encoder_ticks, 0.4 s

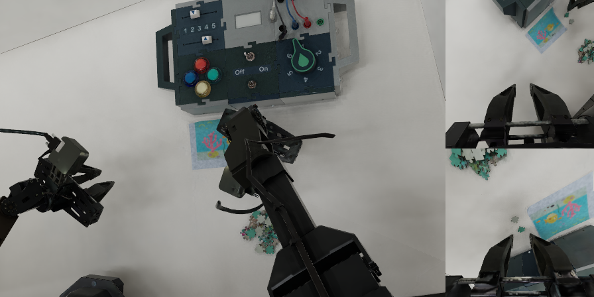R joints 34 35 7 -1 48 -121, 369 -43 40, 1 2 -100, 40 92 2, 33. L joints 4 -11 51 -23 37 57, 282 266 137, 24 -22 -94, -61 -79 3, 30. Camera 292 -200 859, 7 29 -95, 2 -96 -29
2432,2442,2124,2035,2594,666,33,2092,1923,2632,1785,2474,2701,30

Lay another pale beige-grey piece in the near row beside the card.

2452,2420,2168,2046,2595,1032,22,2092,1923,2632,1785,2474,2701,30
